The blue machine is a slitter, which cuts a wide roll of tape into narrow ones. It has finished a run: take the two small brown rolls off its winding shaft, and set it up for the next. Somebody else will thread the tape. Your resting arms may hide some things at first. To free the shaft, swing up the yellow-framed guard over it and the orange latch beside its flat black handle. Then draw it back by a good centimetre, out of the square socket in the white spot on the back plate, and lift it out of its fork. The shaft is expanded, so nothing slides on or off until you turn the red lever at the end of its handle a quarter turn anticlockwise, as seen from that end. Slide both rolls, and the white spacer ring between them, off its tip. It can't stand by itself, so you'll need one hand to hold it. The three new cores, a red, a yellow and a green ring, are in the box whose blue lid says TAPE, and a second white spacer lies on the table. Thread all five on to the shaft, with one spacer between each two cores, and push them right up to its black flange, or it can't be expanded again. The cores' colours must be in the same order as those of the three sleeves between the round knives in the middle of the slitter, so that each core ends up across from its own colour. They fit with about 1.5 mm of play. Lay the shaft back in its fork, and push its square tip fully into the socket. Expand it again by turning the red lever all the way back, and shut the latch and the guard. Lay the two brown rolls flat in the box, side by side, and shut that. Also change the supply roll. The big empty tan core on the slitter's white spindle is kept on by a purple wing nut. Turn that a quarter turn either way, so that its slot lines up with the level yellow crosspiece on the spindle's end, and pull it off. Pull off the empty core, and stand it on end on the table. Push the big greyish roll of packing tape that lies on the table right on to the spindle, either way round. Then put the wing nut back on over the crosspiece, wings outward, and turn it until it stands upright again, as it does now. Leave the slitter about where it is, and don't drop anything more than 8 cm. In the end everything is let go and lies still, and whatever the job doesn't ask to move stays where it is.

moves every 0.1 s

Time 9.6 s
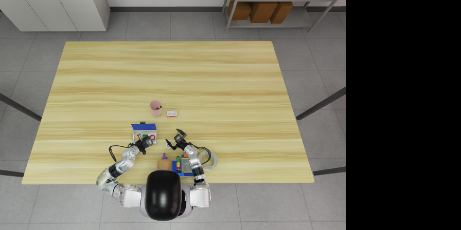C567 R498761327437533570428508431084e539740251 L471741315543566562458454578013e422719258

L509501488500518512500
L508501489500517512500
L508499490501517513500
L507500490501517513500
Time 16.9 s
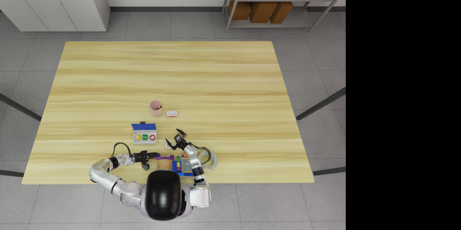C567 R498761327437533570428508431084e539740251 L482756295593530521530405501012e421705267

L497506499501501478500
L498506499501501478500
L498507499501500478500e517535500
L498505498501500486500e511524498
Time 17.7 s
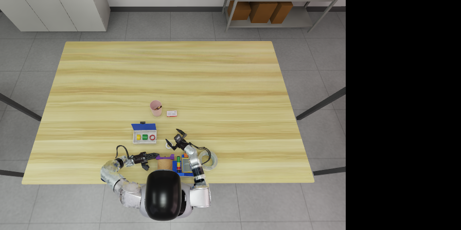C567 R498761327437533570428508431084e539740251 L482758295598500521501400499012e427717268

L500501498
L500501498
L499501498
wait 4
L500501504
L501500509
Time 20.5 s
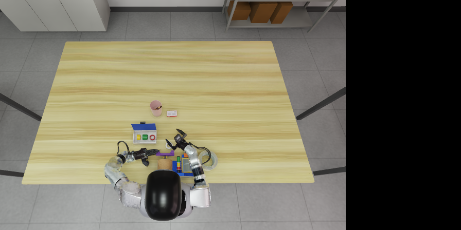C567 R498760327436533570429509431084e539740251 L481759301598502520502400499012e430717271

R500488497504487490500 L472494499500499515500
R500484495505483486500 L464493498500500519500
R499484494505482486500 L466495496499501519500
R499485492505482486500 L463498495498502521500
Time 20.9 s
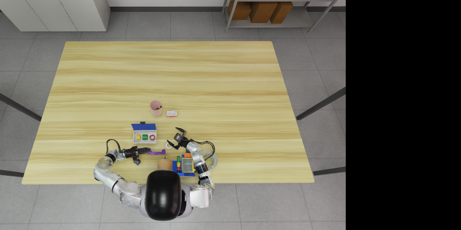C567 R499755325429539558446523419084e545737255 L468756303594524523525403498012e422707269

R499485492505482486500 L462499495498502521500
R499486490505482486500 L461500495498502521500
R499487489506483486500 L460500496498501521500
R499488488506483486500 L474501496499501514500
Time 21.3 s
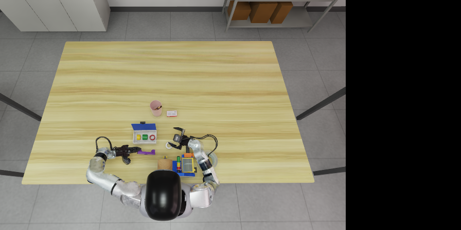C567 R498751322425549544471535411084e550733259 L454754302586546522547412498012e419698266

R499489487506483486500 L488503496499501507500
R499491486506482486500 L496504497
R498493485506482486500 L497503498
R498494484506483485500 L498502498
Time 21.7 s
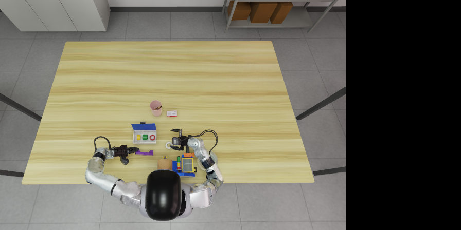C567 R497748316425559531498544410084e554729263 L453755302585548522550413498012e419697265

R498496484506483485500 L498502498
R499497485507483485500 L498501498
R499497485507483486500 L499501499
R499497485506483486500
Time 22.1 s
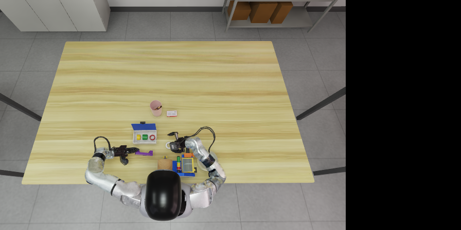C567 R496747309431570519526548416084e556725266 L452755302584549521551414498012e419697265

R499497485506483486500
R499498486507483486500
R500498486507483486500
R500497486507484485500
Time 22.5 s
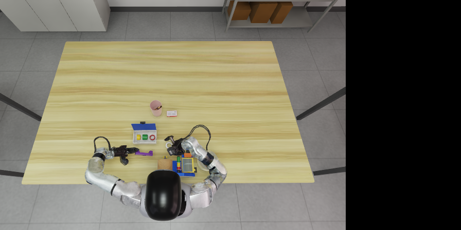C567 R495746303440580509552547429084e556721270 L452755302584549521551414499012e419697265

R500497486507484485500
R500498486506484485500e500481515
R500498487506484486500e499478516
R499500485505484486500
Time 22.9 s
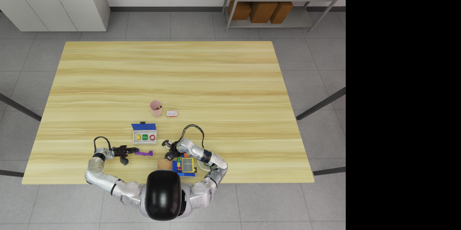C567 R494745297454589505574541447084e555715275 L452755302584549521551414499012e419697265

R498501484504484487500
R498501487505484486500
R499501489507484486500e490479517
R498503490507484486500e488476517
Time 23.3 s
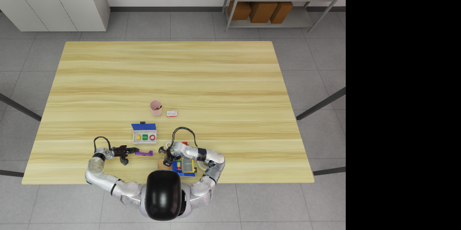C567 R493746292469595502590530468084e551711280 L452755302584549521551414499012e419697265

R499505490506485486500
R498505492502491492500
R500504496503492492500
R499502499505492492500e489483509
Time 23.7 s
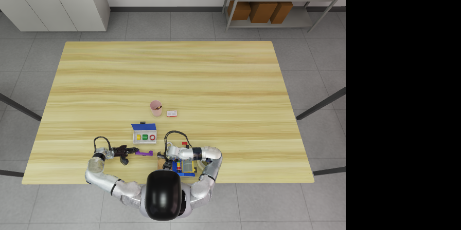C567 R492748287481598501597519484084e547706284 L452755302584549521551414499012e419697265

R497502500505490492500e486479511
R498503499504492492500
R498505496502492493500
R498504498503492493500
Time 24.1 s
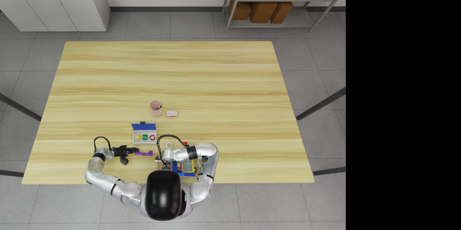C567 R492750285491600503600509498084e542701287 L452755302584549521551414499012e419697265

R498502502504494494500e487483506
R498500505504498497500e491483504
R499499504
R498500502
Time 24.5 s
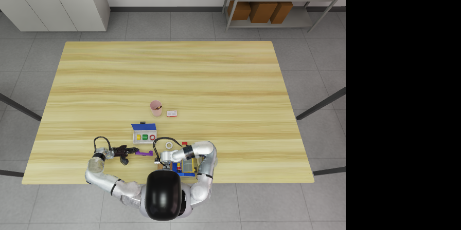C567 R492751285496600506600504504084e539698289 L452755302584549521551414499012e419697265

R497497504
R497497504
R497497504
R497497504
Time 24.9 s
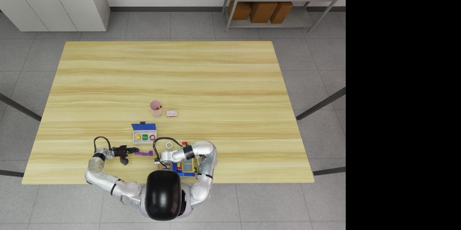C567 R492751285496600506600504503084e539698289 L452755302584549521551414499012e419697265

R498497504
R498498503
R499499501
hold
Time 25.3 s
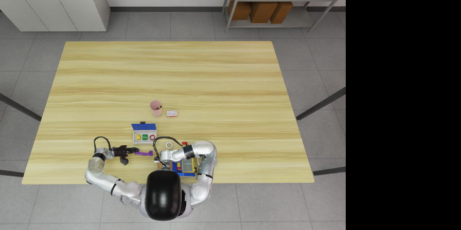C567 R491750286495600507600505502084e538698289 L452755302584549521551414499012e419697265

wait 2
R500502486
R499505472
R500510471
R502513479e487499502
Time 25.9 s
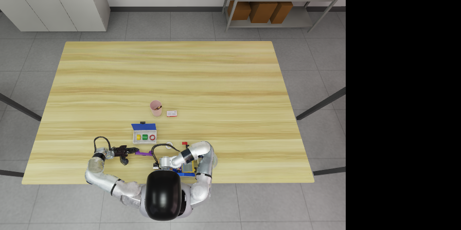C567 R490751277494600506600506503084e536699289 L452755302584549521551414499012e419697265

R503515490e490495502
R503516495
R504513496498502498494
R503507499499501499494
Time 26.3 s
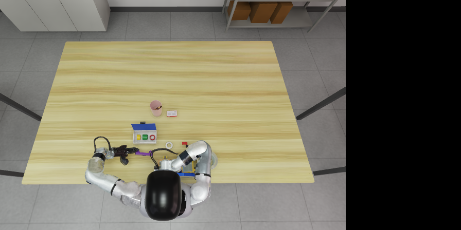C567 R490755276494600507600505502081e533699290 L452755302584549521551414499012e419697265

R502503500500501499488
R502503499500500500488
R502503499500500499488
R502502499500500500494
